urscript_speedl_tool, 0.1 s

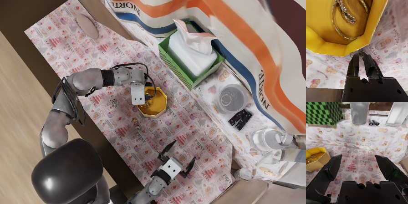R 110 950 3, 63 28 73, 76 0 -65, 82. L -55 1052 272, 1 100 9, -100 1 -4, 12. Camera 1072, 0 98 19, 100 0 0

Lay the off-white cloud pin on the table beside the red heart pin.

speedl(in_tool([0.000, 0.000, 0.000, 0.00, 0.00, 0.00]), a=5) # right
rq_move(0) # right
speedl(in_tool([0.003, 0.002, -0.004, 0.00, 0.00, 0.00]), a=5) # left
rq_move(226) # left
